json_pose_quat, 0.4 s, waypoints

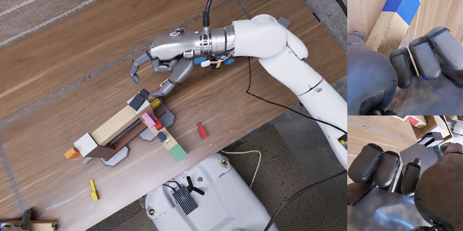R 572 -40 262, -27 82 -51, -95 -31 1, 42, tips -25 -137 238, -22 -185 237, -4 -138 138, 19 -142 130, 32 -145 124. L 471 509 22, 29 41 -87, 85 -53 3, 60, tips -55 134 231, -54 204 232, -18 138 131, 4 142 127, 22 144 123. Camera 386 2 768, 18 -11 -98, -54 -84 0
{"right": {"position": [0.572, -0.040, 0.262], "rotation": [0.289, -0.700, 0.513, 0.405], "gripper": 0.042, "thumb": [-0.025, -0.137, 0.238], "index": [-0.022, -0.185, 0.237], "middle": [-0.004, -0.138, 0.138], "ring": [0.019, -0.142, 0.130], "little": [0.032, -0.145, 0.124]}, "left": {"position": [0.471, 0.509, 0.022], "rotation": [0.111, -0.842, -0.474, -0.232], "gripper": 0.060, "thumb": [-0.055, 0.134, 0.231], "index": [-0.054, 0.204, 0.232], "middle": [-0.018, 0.138, 0.131], "ring": [0.004, 0.142, 0.127], "little": [0.022, 0.144, 0.123]}}

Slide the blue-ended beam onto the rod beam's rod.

{"right": {"rotation": [0.289, -0.699, 0.513, 0.405], "gripper": 0.045, "thumb": [-0.025, -0.138, 0.238], "index": [-0.021, -0.184, 0.237]}, "left": {"position": [0.474, 0.511, 0.022], "rotation": [0.111, -0.841, -0.474, -0.236], "gripper": 0.000, "thumb": [-0.049, 0.145, 0.229], "index": [-0.048, 0.188, 0.230], "little": [0.022, 0.145, 0.123]}}
